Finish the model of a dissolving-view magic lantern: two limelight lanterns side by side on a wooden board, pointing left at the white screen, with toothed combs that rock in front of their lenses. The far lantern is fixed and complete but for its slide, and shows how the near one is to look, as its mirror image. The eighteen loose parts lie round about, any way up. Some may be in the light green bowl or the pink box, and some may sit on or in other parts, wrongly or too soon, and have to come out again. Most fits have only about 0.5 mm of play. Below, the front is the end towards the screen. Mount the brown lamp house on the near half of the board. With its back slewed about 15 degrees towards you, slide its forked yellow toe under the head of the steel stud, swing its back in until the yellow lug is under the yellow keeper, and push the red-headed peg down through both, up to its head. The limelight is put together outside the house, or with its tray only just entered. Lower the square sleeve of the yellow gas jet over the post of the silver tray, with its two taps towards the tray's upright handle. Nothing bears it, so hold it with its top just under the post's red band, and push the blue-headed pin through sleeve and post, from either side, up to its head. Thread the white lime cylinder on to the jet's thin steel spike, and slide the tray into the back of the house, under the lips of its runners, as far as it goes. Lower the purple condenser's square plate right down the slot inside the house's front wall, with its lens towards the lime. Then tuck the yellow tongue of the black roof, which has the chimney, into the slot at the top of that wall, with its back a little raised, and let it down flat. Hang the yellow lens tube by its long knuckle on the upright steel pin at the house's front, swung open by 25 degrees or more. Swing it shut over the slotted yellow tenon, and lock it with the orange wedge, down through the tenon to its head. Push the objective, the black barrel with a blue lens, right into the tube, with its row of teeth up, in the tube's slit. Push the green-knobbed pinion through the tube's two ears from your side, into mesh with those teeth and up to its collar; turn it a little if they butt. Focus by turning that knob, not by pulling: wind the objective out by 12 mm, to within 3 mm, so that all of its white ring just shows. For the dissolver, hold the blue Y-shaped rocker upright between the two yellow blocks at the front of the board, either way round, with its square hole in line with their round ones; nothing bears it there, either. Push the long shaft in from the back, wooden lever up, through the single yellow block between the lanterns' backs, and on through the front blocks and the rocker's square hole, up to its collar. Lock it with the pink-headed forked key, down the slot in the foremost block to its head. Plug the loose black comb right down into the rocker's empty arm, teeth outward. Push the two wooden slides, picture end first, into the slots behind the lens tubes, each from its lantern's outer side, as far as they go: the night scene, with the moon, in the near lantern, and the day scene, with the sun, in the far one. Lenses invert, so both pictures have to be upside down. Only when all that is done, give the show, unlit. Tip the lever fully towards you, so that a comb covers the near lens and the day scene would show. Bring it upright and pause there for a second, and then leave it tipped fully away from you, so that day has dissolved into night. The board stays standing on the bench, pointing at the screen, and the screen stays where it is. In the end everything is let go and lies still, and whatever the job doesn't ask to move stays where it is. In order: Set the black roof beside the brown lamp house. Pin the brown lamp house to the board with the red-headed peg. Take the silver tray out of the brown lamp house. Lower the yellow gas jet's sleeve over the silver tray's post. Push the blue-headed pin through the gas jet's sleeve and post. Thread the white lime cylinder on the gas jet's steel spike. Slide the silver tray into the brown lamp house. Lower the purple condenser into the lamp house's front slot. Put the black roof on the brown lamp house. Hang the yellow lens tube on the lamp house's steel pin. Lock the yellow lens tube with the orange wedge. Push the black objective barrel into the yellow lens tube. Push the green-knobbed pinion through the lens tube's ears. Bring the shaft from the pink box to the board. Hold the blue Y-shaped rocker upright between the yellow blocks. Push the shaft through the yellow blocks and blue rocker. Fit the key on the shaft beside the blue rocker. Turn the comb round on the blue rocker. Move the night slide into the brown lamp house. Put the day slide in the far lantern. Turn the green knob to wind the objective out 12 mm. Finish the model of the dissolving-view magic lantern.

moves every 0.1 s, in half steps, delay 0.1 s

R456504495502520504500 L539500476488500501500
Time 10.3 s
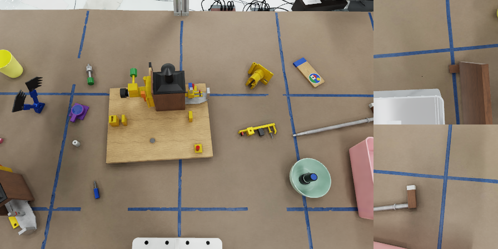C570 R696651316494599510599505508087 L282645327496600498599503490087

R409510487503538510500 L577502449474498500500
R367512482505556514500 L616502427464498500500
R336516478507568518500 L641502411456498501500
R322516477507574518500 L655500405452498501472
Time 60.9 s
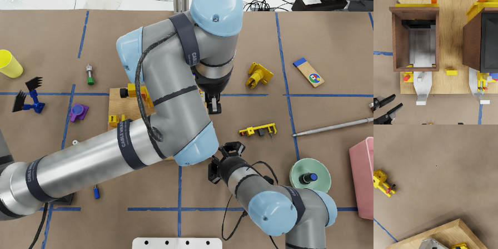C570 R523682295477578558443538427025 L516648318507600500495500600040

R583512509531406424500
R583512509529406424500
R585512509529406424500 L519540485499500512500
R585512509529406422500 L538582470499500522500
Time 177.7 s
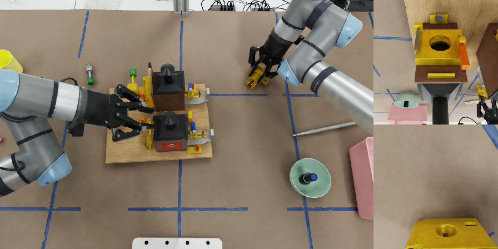C570 R562693364473592470572499431036 L479645305581559505495500600040

R502502500500500500513
R502502500500500500512
hold
hold
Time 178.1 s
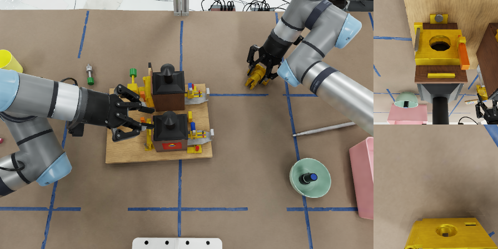C570 R562693364473592470573499431049 L479645305581559505495500600040

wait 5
R506482506
R511464511
R515446515
R517432519
R519428521
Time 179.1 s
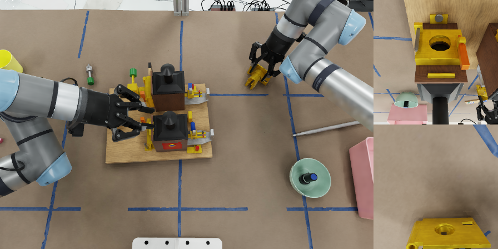C570 R563691365473592470573499431049 L479645305581559505495500600040

R519424523
R519424523
R519422523
R515440517
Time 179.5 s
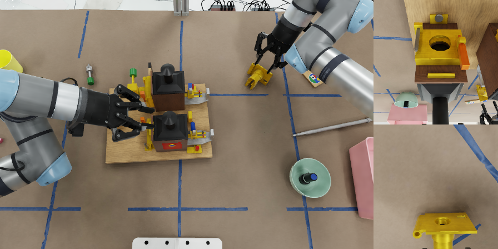C570 R566682368473592470573499431049 L479645305581559505495500600040

R509458511
R502474508
R496486504
R494492502
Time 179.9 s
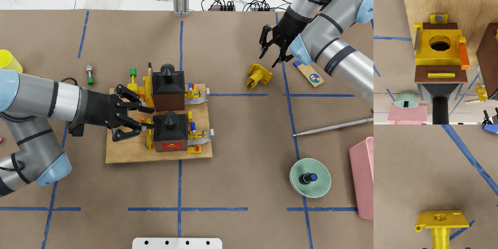C570 R569675370473592470572499431049 L479645305581559505495500600040

R494496500
R496500500
R498504498
R498504498
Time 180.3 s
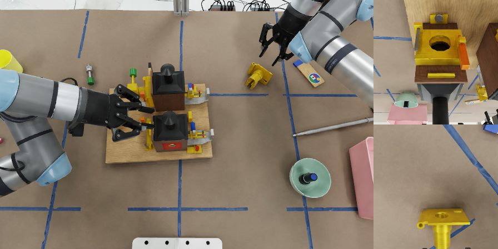C570 R568674370473592470573499431049 L479645305581559505495500600040

R500504498
R500506498
R500506498
R502506498
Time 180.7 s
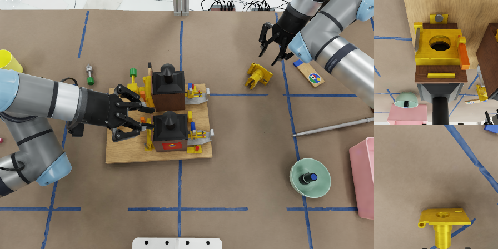C570 R568674370473592471573500431049 L479645305581559505495500600040

R502504498
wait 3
R493524490
R483550479
R474570471
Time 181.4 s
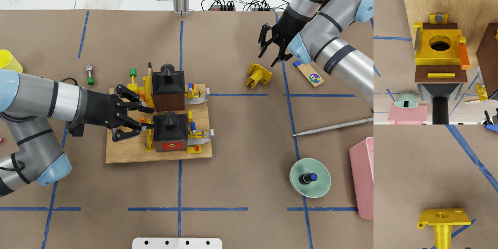C570 R567675370473592470573499431049 L479645305581559505495500600040

R470582468
R472574470
R476566475
R481556479
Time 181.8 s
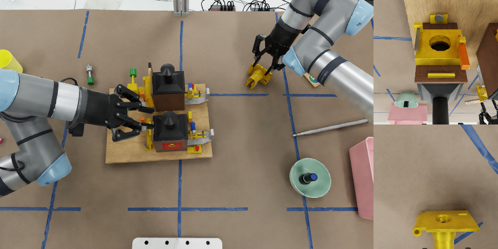C570 R564684366473592470573499431049 L479645305581559505495500600040

R485550483
R487538487
R491526490
R492518494
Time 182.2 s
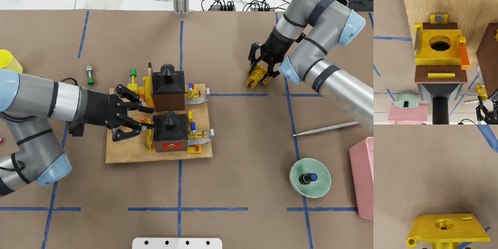C570 R563690364473592470573499431049 L479645305581559505495500600040

R494512496
R494506498
R494502500
R494500500500498502460
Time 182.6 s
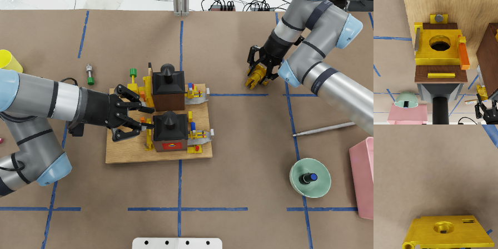C570 R562693363473592470573499431049 L479645305581559505495500600040

R496500502500498502460
R494498502500498502460
R494498502
R496498500500500500463
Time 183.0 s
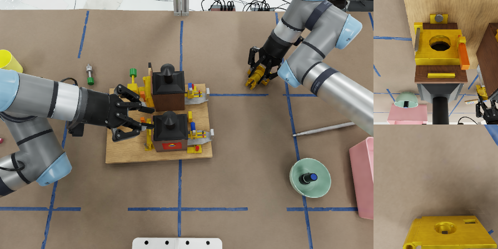C570 R562693363473591470573499432037 L479645305581559505495500600040

R498498500500500500469
R500498500500500500469
R500498500500500500469
hold
R500474500 L478472497526508494500
R500448500 L456444495550516491500
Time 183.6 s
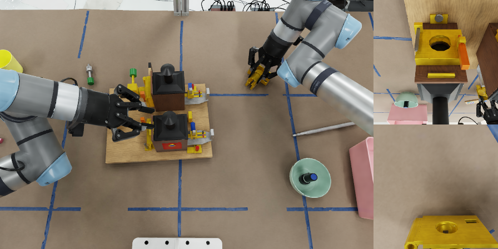C570 R562693363473591470573500432031 L479645305581559505495500600040

R500426500 L433416492575524487509
R506412500 L419398491593528486509
R483406485505504510490 L411386489603528488509
R460402472509506517490 L405380488610528489509
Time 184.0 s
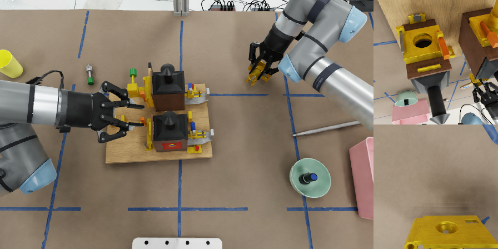C570 R560685363472591470573500432031 L472637305584553513503473596044

R425404452514508531490 L407382488608524492500
R398404436519510543490 L409386487606522494500
R379406425521512551490 L423402489590516495500
R367410414523512555490 L435418492576512497500
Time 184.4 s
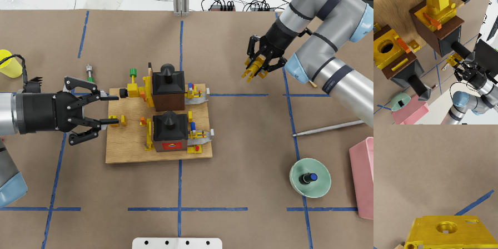C570 R554674360464590475571509430031 L462624303588542523510438577049

R360408408524512559490 L458444495552508499500
R356406404524512563490 L474464496532504498500
R354406405524512563490 L486480497518502499500
R354404405524512563490 L494490498508502500500
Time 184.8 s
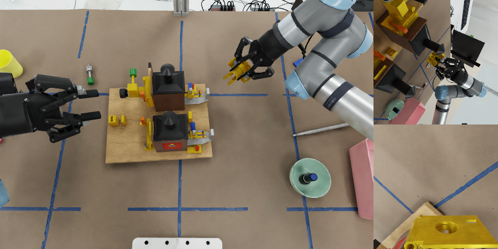C570 R535662349440579488561535429031 L454615303589533530512417555049

R354404407522512561490 L498496498
R354404407522512561490
R354404407522512561490
R354404409522512561490
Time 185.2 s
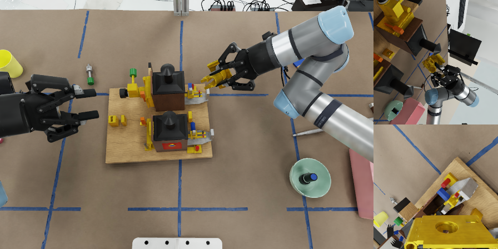C570 R517651338422563498547556431031 L454614302590532531512416552049

R354402407522512563490
R354402407522512565490
R356402408522512565490
R358404410522512563490
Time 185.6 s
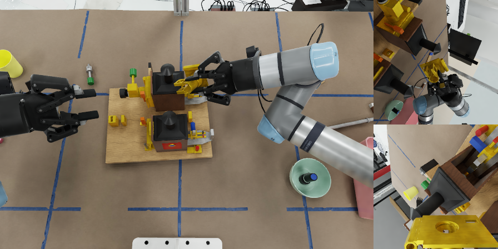C570 R498640327409540507527572436031 L454614302590532530513416552049

R356402410522512563490
R356402410522512563490
R377416423519510553490
R398432436515508545490
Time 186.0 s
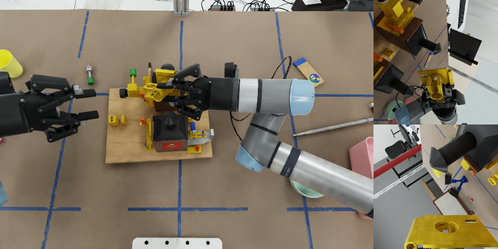C570 R481628316402514514504582443031 L454614302590532530512416553049

R433456458510506529490
R460474474505504520490
R479486487503502510490
R492494494
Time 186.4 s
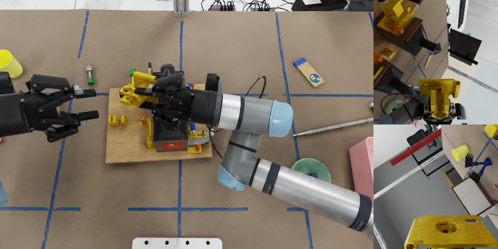C570 R471621310401499517490584447031 L454614302590532530512416553049

R496498498
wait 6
L517510513
L534520526
L550528537
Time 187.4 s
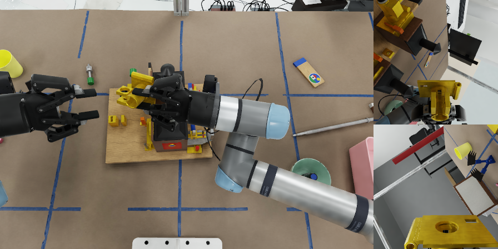C570 R470621309402497518488584447031 L454614303590532530512416552049

L561534542
L556532537
L552528531
L545522523
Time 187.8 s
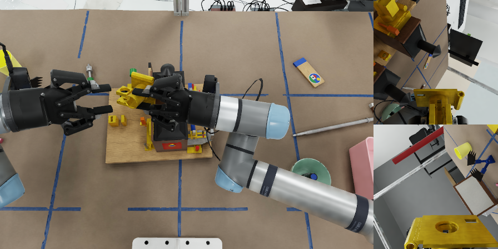C570 R470621309402497517488584447031 L461618307590532530512416552049

L541518518
L531514512
L525510509
L518508505
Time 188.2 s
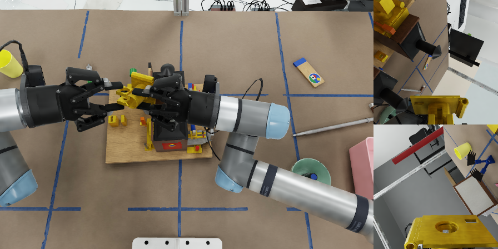C570 R470621309402497517488584447031 L465620310590532530512416552049

L514506503
L510506501
L506504502
L504504500500500500460
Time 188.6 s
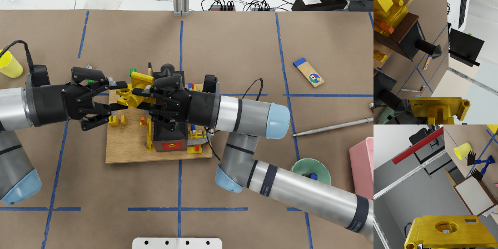C570 R470621309402497518488584447031 L467621310590532531512416552049

L502502500500500500460
L502502500500500500460
hold
L500502500498500500465
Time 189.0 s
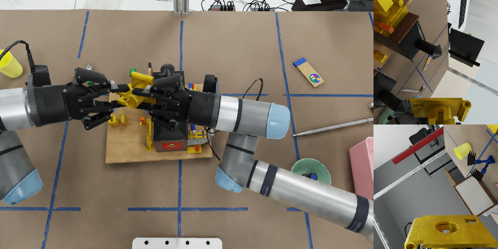C570 R470620309402497518488584447031 L467621311590532531512416552033

L500500500500500500468
L500500500500500500468
R500502498500500500522 L500500498500500500468
R500502498500500500522
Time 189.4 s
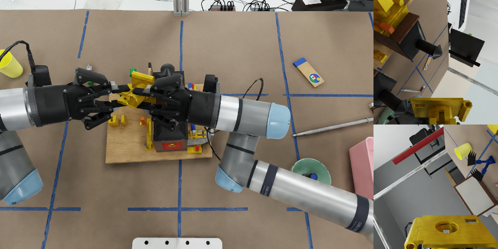C570 R470620309402497518488584447031 L467621311590532531512416552032

R500502498500500500522
R500502498500500500522
R500500498500500500519
R500500500500500500505
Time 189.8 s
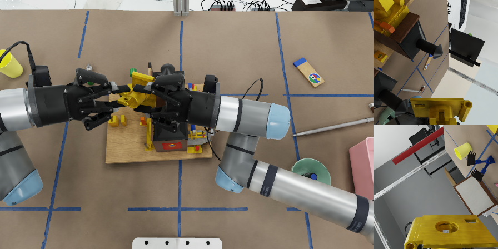C570 R470621309402497518488584447050 L468621310590532530512416553032

hold
hold
L494516494525508517490
L487536489550518535490
L483552483571526550490
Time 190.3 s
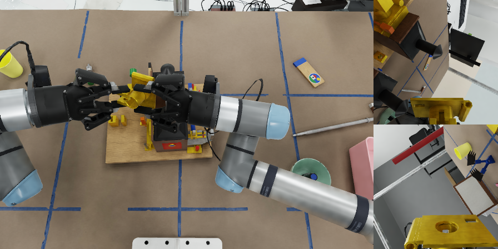C570 R470621309402497518488584447053 L467622310589533531515415550032

L479562477586532561490
L476570475592538567490
R502494504 L472584474593542573490
R502486508 L466598470593546579490
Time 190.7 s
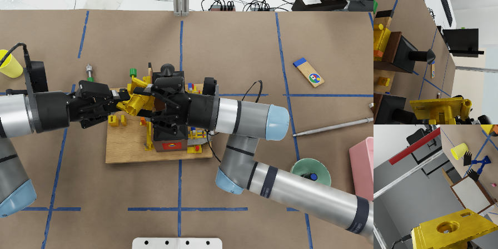C570 R470623308401499517490584447054 L466624309586539533533408521033

R505478510502502504500 L462612462591550581465
R528472506502502506500 L457626454589556583463
R554466505 L453640447589558581461
R500500500500500500500 L500500500500500500460
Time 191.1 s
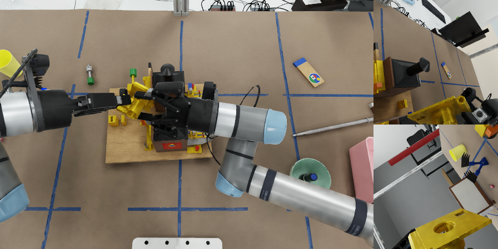C570 R470626307402498518489584447053 L466625310578551536559422481040

R500500500 L500500500500500500460
R488504503 L498506498
R488506501
R490506499
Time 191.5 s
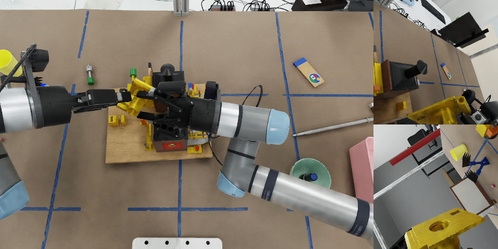C570 R471625307402498518489584447053 L466624310578551536560422480040

R494504498
R496502498
hold
hold
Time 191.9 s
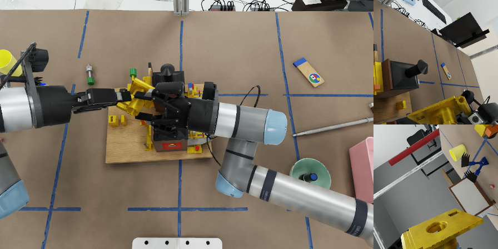C570 R470626307402499518490584447053 L466624310578551536559422482040

L502500502500500500465
L502500500500500500465
L502500500500500500465
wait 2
L500500498492498494490
L502502496485494489490
L502502496477492483490
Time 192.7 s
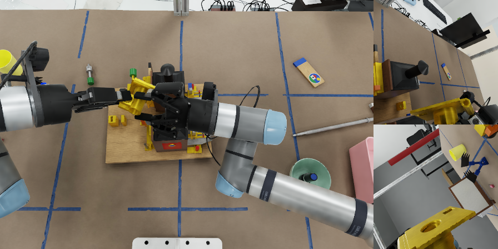C570 R470626307402499517490584447053 L466624311578551536559421483034

L502502496473488480490
L500502496469488478490
L500504498468486476490
L500504498466486476490
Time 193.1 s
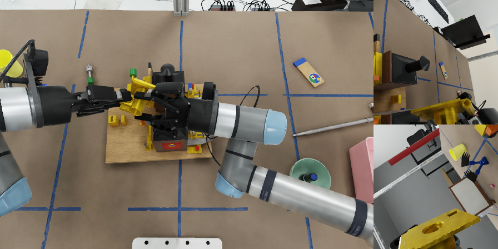C570 R470625307402499517490584447053 L466624310581549533553416494034

L500504498466486476490
L500504498466486476490
L500504498466488476490
L500504498468488476490
